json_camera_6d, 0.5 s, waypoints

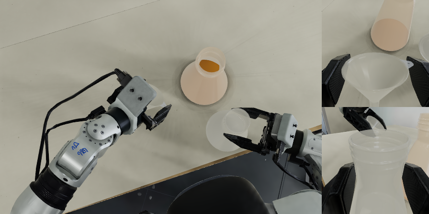R 139 32 834, -95 -30 9, 31 -92 23, 47. L -13 -23 844, 60 -41 69, 69 70 -18, 68. Camera 933, 0 -23 -97
{"right": {"position": [0.139, 0.032, 0.834], "rotation": [-0.016, -0.243, -0.970, 0.310, -0.923, 0.226], "gripper": 0.047}, "left": {"position": [-0.013, -0.023, 0.844], "rotation": [0.407, -0.588, -0.699, 0.692, 0.698, -0.184], "gripper": 0.068}}

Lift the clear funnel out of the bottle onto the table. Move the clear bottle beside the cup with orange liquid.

{"right": {"position": [0.208, -0.039, 0.850], "rotation": [-0.001, -0.241, -0.971, 0.556, -0.807, 0.199], "gripper": 0.036}, "left": {"position": [-0.032, -0.021, 0.891], "rotation": [0.532, -0.698, -0.478, 0.725, 0.668, -0.168], "gripper": 0.050}}
